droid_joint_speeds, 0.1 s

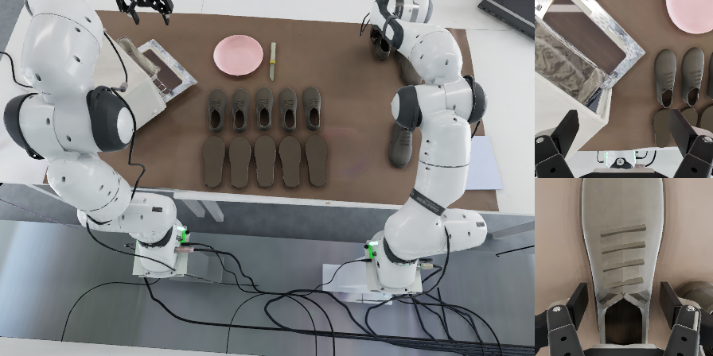R joints 6 50 -9 -63 8 122 -2, 806 -390 35, 14 0 -99, 2 -100 0, 70. L joints -4 2 1 -90 -2 89 1, 555 409 332, -8 -3 -100, 0 -100 3, 88. Camera -180 20 1085, 33 2 -94, 6 -100 0

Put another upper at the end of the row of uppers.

[0.00, 0.01, 0.00, 0.02, 0.01, -0.01, -0.01, 0.25, 0.00, 0.00, 0.00, 0.00, 0.00, 0.00, 0.00, 0.00]
